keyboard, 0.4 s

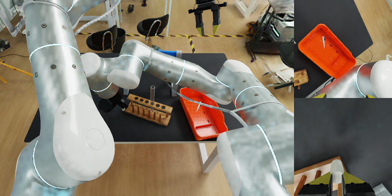R -114 765 572, 23 94 25, -72 0 69, 13. L 239 388 645, 23 88 -42, 78 -42 -47, 41. Camera 839, 1 77 63, 100 -1 0

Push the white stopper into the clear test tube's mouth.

R> d1 r16 s3 q2 x2
